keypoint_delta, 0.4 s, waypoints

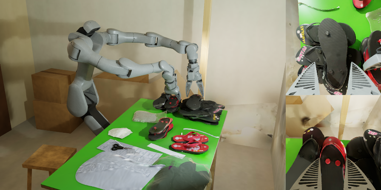R 234 765 2009, 20 79 58, 94 1 -34, 75. L 372 708 1928, 12 99 -4, -92 13 37, 103. Camera 859, 0 34 94, 100 0 0

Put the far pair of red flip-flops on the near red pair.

R497453490539499487463499515 L500500500496501502504499498
